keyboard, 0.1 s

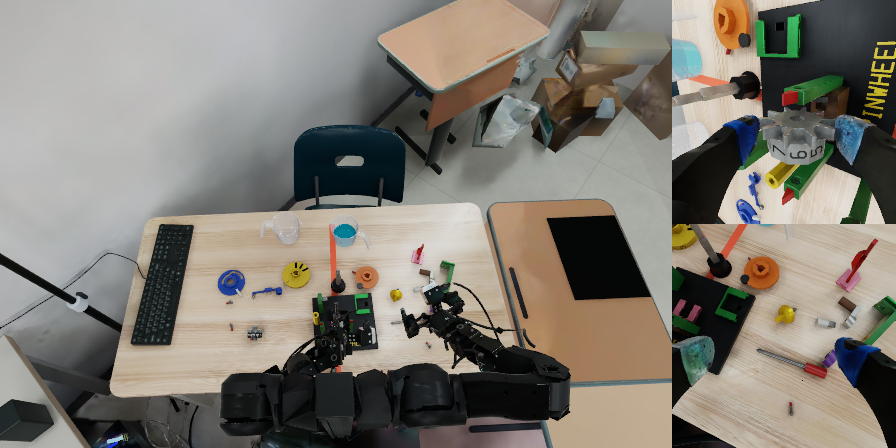R 203 1041 356, -34 66 67, 89 0 45, 91. L 5 1145 330, 19 80 57, 7 57 -82, 56. Camera 1242, -1 87 50, 100 2 0

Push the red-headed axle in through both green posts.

L> r1 x14
